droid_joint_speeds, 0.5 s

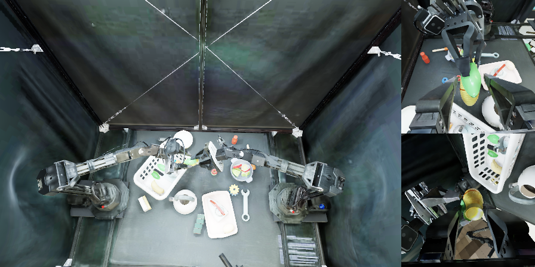R joints -24 -6 19 51 26 57, 123 20 283, 1 87 -49, -44 -44 -78, 35. L joints 27 -16 28 -52 29 58, 121 45 292, 0 -89 -46, -100 -2 5, 43. Camera -228 1 1248, 45 0 -89, 2 -100 1

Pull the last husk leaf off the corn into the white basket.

[0.00, 0.00, 0.00, 0.00, 0.00, 0.00, 1.00, -0.01, 0.00, 0.00, 0.01, -0.01, -0.04, 1.00]
